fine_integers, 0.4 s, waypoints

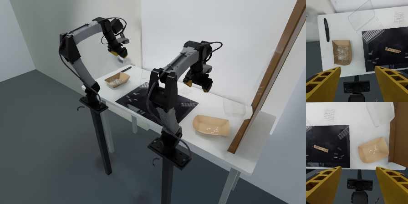R 248 -289 253, 36 4 -93, 6 -100 -2, 73. L 256 297 258, 40 -3 -92, -3 -100 1, 73. Camera -539 -682 777, 61 54 -58, 66 -75 -1
24823,-28851,25262,-30541,-832,-5781,7292,25613,29672,25810,30552,-473,6326,7297

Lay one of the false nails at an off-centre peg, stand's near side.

22086,-22679,20852,-30890,-188,-5378,5806,23362,24308,21164,30856,-84,5780,5810
